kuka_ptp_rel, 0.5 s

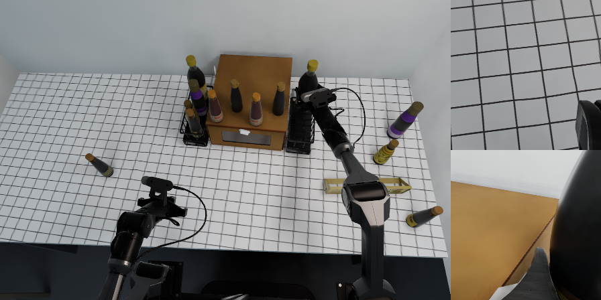R joints 11 138 -106 -28 -25 27, 665 -138 165, 92 36 -12, 36 -93 -1, 65. L joints -7 50 -37 -6 50 7, 214 273 179, 52 -8 -85, -15 -99 0, 0. Camera -6 2 1029, 42 13 -90, 11 -99 -10

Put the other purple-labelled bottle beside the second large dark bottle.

R: PTP_REL {A1 -0.13, A2 -0.28, A3 -0.63, A4 -0.28, A5 -0.98, A6 0.53}
R: GRIP(85.8)
